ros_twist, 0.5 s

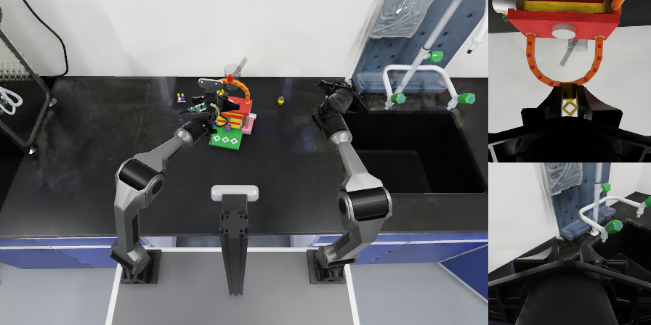R 458 -361 343, 75 -53 -41, -61 -79 -9, 30. L 536 47 240, 89 -21 -41, 21 98 -5, 17. Camera -199 -12 1038, 50 -2 -87, -1 -100 2

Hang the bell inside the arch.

right_twist: {linear: {x: 0.000, y: 0.000, z: 0.000}, angular: {x: 0.00, y: 0.00, z: 0.00}}
right_gripper: {position: 0.030}
left_twist: {linear: {x: 0.025, y: -0.032, z: -0.016}, angular: {x: -0.02, y: -0.01, z: 0.02}}
left_gripper: {position: 0.000}
